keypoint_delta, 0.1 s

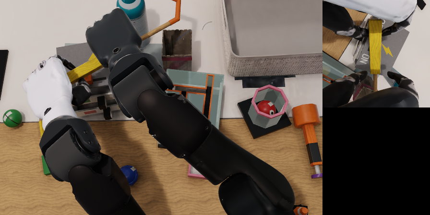R -143 646 383, -20 95 23, -55 -30 78, 35, tips -17 92 168, -16 149 178, -33 104 137, -39 104 115, -53 104 115. L -200 658 345, 46 67 58, -55 -30 78, 19, tips 42 110 147, 41 158 145, 50 117 107, 63 116 91, 86 113 82. Camera 876, -6 92 38, 100 6 0

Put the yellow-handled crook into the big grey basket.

R496513499504502497498498508i500500500 L498500500509506485488494516t500500500i500500500
